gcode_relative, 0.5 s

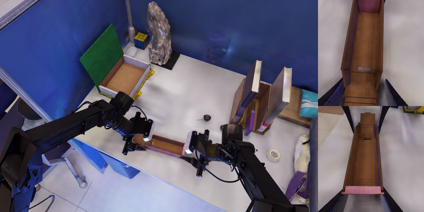R 424 -108 21, 3 82 -58, 100 -4 0, 49. L 429 43 12, -2 -65 -76, -100 0 2, 63. Camera 166 -77 747, 50 13 -86, 24 -97 0

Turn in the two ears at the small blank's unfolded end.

T1 G91 G1 X0.0 Y0.0 Z0.0 A0.0 B0.0 C0.0 S39.6
T2 G91 G1 X-0.6 Y9.8 Z3.8 A4.3 B-0.3 C-0.4 S63.9
